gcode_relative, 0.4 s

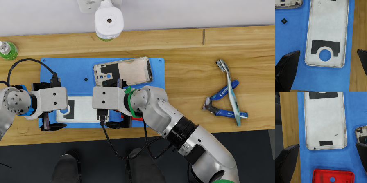R 250 31 40, -2 55 -83, 100 -2 -3, 79. L 245 145 46, 4 -55 -84, -99 -13 4, 80. Camera 144 9 864, 18 -6 -98, 1 -100 6

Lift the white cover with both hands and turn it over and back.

T1 G91 G1 X-0.4 Y-0.2 Z0.0 A0.1 B0.0 C-0.2 S79.5
T2 G91 G1 X-3.9 Y5.4 Z-6.5 A-0.3 B0.1 C-4.5 S79.7
